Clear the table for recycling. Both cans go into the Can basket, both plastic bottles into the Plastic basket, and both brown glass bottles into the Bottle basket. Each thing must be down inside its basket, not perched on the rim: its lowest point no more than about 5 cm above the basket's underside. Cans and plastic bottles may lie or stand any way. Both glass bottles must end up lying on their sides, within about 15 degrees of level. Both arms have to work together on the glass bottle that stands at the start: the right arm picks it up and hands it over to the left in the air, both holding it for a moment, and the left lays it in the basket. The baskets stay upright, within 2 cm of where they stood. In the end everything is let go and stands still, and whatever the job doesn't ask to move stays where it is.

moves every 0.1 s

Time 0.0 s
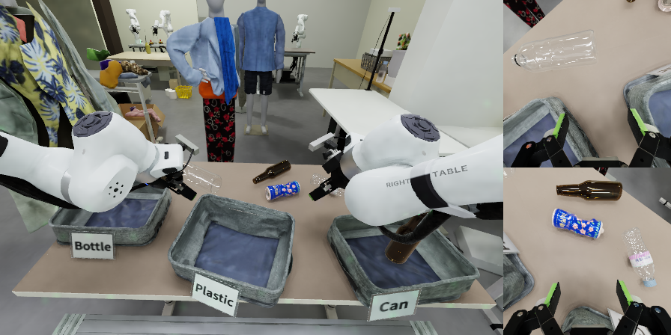C535 R555613383480584550580485558088e603504259 L448617382520585548583511446088e397505263

L500490505499505504500
L500480509499510508500
L500478521497521515500
L499486528495530520500
L499497537493534521500
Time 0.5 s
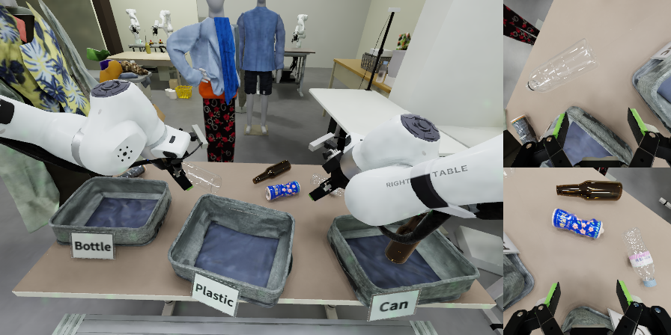C535 R555613383480584550580485558088e603504259 L448610391515591538554525419088e397506268

L501500540493536520500
L501503536491537518500
L500504536490537517500
L501504537490537515500
L502504537489538513500
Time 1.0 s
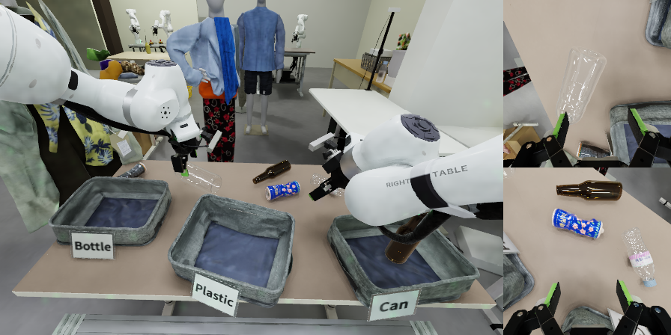C535 R555613383480584550580485558088e603504259 L448612409502599516480517403088e408511291

L501504533489534510500
L500503531490529508500
L501502526494518504500
L501502523496509502500
L500500512498504501500
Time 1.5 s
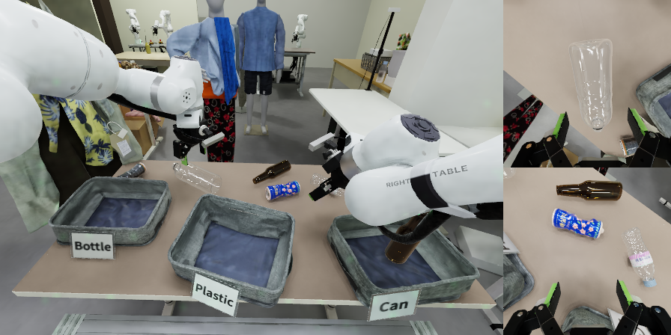C535 R555613383480584550580485558088e603504259 L448615423496600504445501417088e415521308

L501499504
L502498499
hold
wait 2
L499511500
L498522501
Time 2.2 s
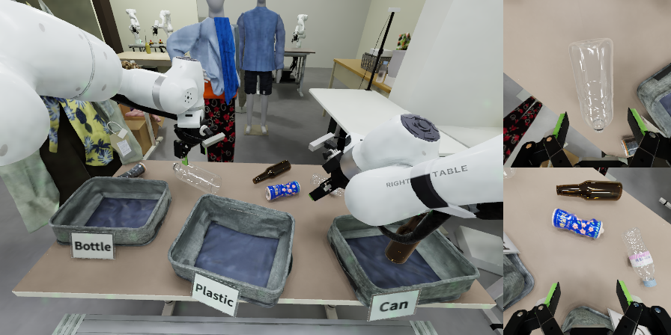C535 R555613383480584550580485558088e603504259 L448617423495600503444500417088e415523310

L498536503
L498540504
L499534503
L500527502
L501518502
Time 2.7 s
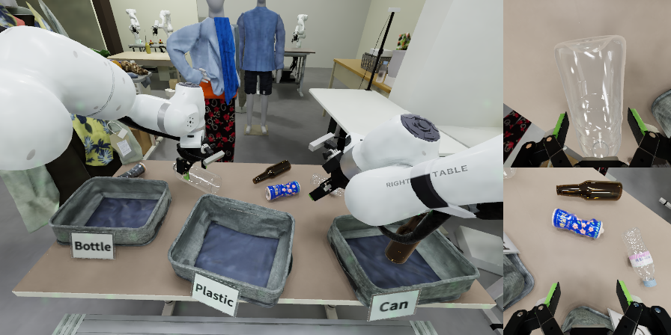C535 R555613383480584550580485558088e603504259 L447634424495600504444500417088e417526314

L501516501
L500513502
L500511501
L501506501500500499460
L501502501500500499460
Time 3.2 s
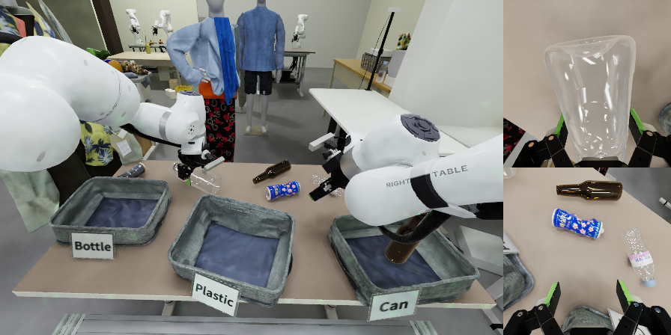C535 R555613383480584550580485558088e603504259 L446639424495600504445500417082e417528316

L501500501500500499460
L500501501500500500460
L501501500500500500460
L501501500500500500460
R510494493499500500472 L501489500
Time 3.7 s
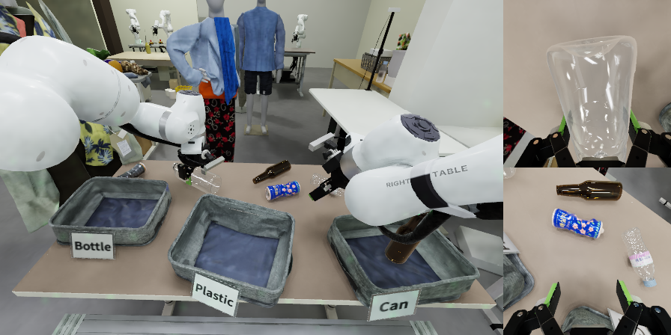C535 R555613383480584550580485558087e604504257 L447638424496600504445501417078e417527315

R520488485497500499472 L501476500
R533479473492501497474 L504455493501500499490
R538475467488501496484 L507444487502500499490
R543473466485502495493 L516445472504499498490
R545473467484502495500 L522450462505498498490
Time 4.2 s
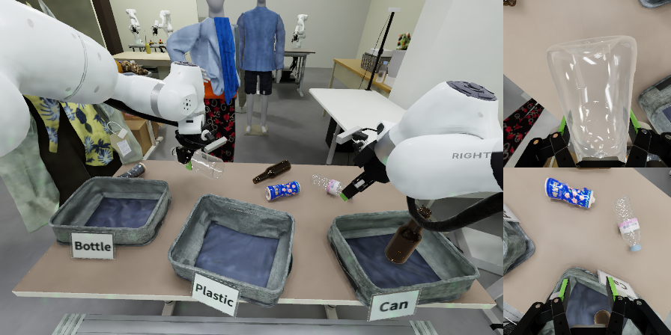C535 R574603368486593534581491558060e611508238 L452615418499600508445506417078e414518304

R544473467484501494500 L529461451505499497490
R544472467485501494500 L531467448506499497490
R543473467485502494500 L533477445506498497490
R543474467485502494500 L534482444506498497490
R539476471487501495500 L534486443505499497490
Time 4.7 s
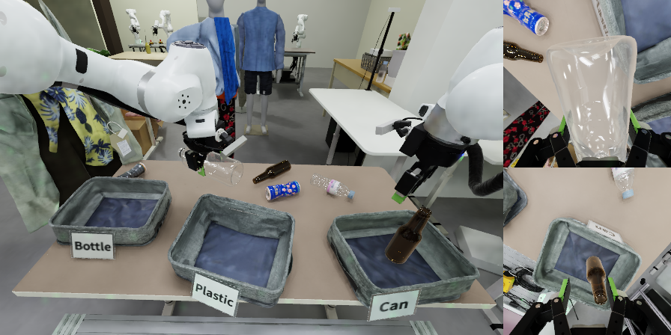C535 R596589351497600507582499557060e612511228 L471600390505598517448517417078e407508280

R534478474490501496500 L534488444506499497490
R525484481495501497500 L535494442506498497490
R519488486 L536498442506498497490
R509495493 L534510444505499497490
R503499496 L533518447505499497490
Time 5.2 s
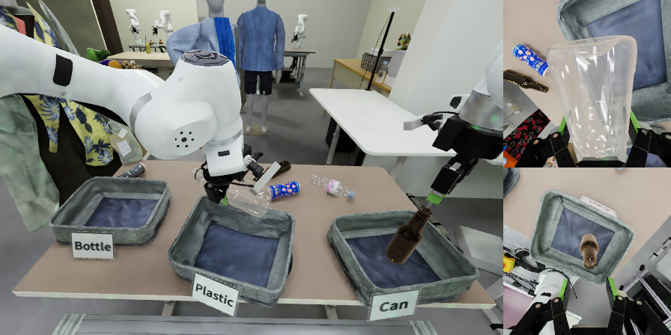C535 R606583344500600501582500557060e612513224 L490600360510596526450527418078e401505265

L524532461504499498490
L516539475
L506535492
L503527498
L500510501
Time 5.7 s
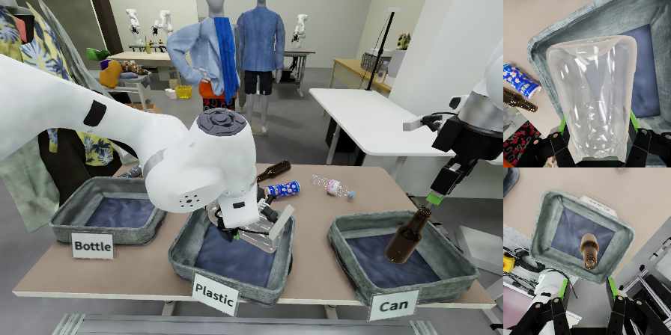C535 R606583344500600501582500557060e612513224 L496616350511595528451530418078e405505266

L499502500
L500498501
L499498501
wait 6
R501513503 L500513501
R501525505 L501527502
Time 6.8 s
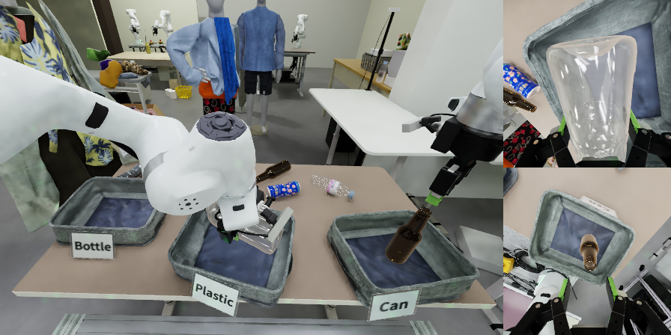C535 R606586344500600501582500557060e612513225 L496619350510595529451530418078e406506268

R502534505 L502537502
R502532504 L503536502
R502524502 L501525502
R501520501 L502520501
R501514500 L501515501
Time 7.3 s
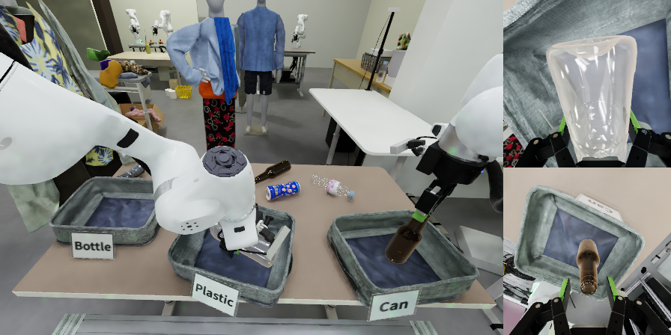C535 R606599345500600501582500557060e612512227 L496633351510595529451530418078e412507276

R501511500 L501513500
R501507500499500500460 L501507500500500500514
R501503501499500500460 L501503500500500500511
R501501501500500500460 L501501500500500500511
R501500500500500501460 L501501500500500500510
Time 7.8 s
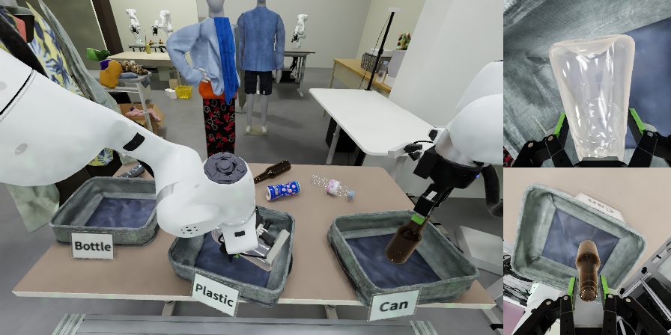C535 R606602346500600500582500557035e611511228 L496636351510595529451530418087e413508278

R501500499500500501460
R500500499500500500469
R500500499500500500471
R500500499500500500471
R500500499500500500471
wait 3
R500489500 L499489496
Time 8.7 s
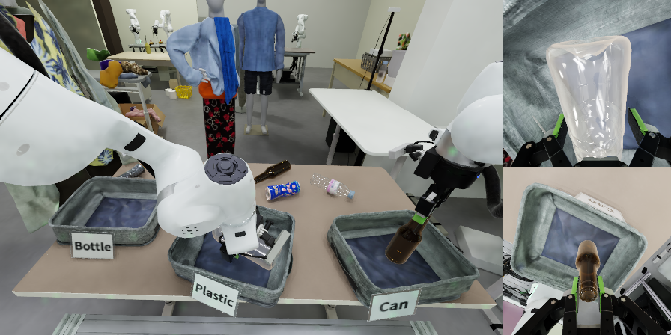C535 R606602345500600500582500557030e612511228 L497636351510595529451530418088e412508276

R500477500 L497478493
R497459503500501504490 L494459488499499500500
R493451504499501507490 L493450485499499499500
R484450512498502512490 L500451500497494491500
R476452518497504515490 L506457516495487483500
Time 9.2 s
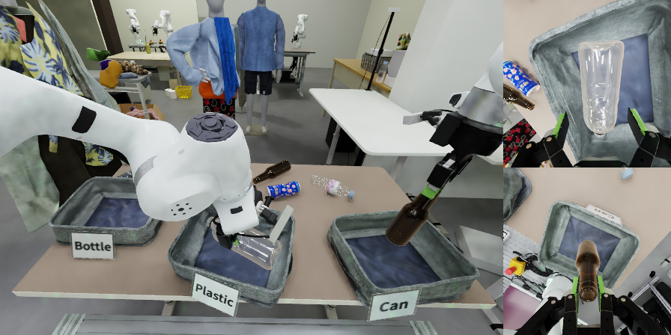C535 R602580348487599500583511554030e613511229 L497614349517594528461533414088e403505264

R464467529496504517490 L511470534493485479500
R458480533496504516490 L515475535493486478500
R452497536496504516490 L519479536491486478500
R453504536496504517490 L517480538490486478500
R455511536496504517490 L518480539489487478500
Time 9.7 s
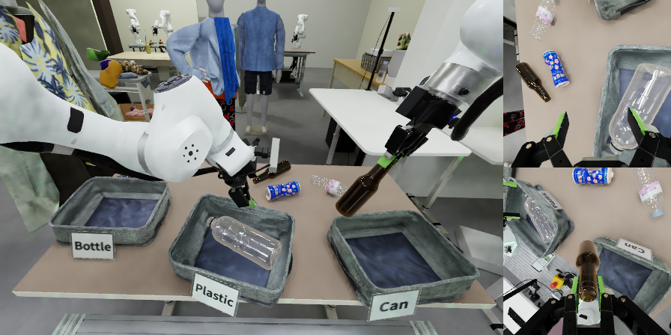C535 R579575364458591494579540546030e612506249 L504601369546586524501526403088e404506271

R456515536496504517490 L519481538489487478500
R455518535496503516490 L517484535490490482500
R455518535496503517490 L515485531492493486500
R456517535496503516490 L511487523495496491500
R457516535496504516490 L508489518498499496500
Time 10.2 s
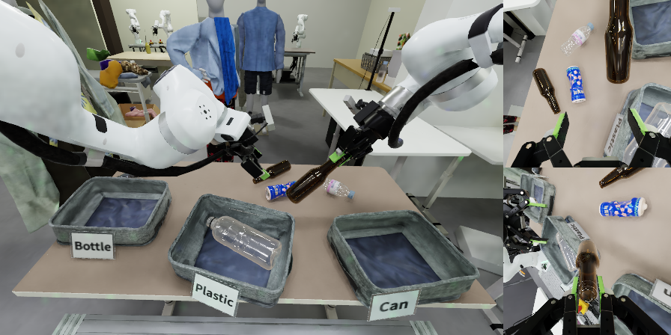C535 R556585381433574491566565537030e606505271 L511593385563575521520510403088e410508280

R461515532497503512490 L504495509
R465513529498502509490 L501498503
R474509521499500505490
R481506516
R492502508 L499498499
